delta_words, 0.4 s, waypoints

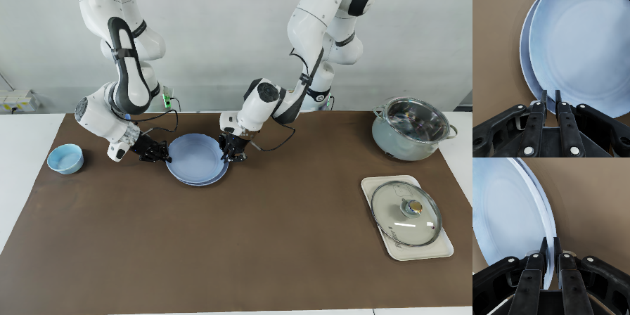R -235 845 596, 55 83 9, -83 56 -7, 7. L -23 853 610, -37 93 -3, -67 -25 70, 13. Camera 899, 2 81 59, 100 -2 0

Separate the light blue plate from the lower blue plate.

R left 2 down 2 away 2 tipnear 1 open 11 L right 3 down 1 tipaway 0 open 1
